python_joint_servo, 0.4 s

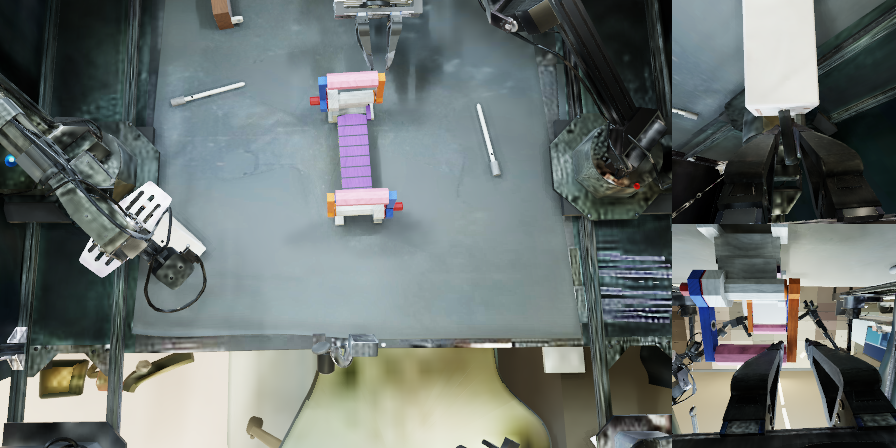R joints -42 54 -39 55 121 54, 164 -46 124, -94 -3 -35, 4 -100 -4, 21. L joints -47 -19 37 -3 93 -8, -114 370 153, 24 29 -93, -77 64 0, 11. Camera -291 28 1039, 18 1 -98, -1 -100 -1
right.servo_j([-0.725, 0.941, -0.684, 0.952, 2.109, 0.941])
right.gripper.move(0.021)
left.servo_j([-0.824, -0.328, 0.646, -0.051, 1.621, -0.137])
left.gripper.move(0.011)

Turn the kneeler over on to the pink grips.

left.servo_j([-0.838, -0.299, 0.608, -0.029, 1.611, -0.084])
left.gripper.move(0.000)
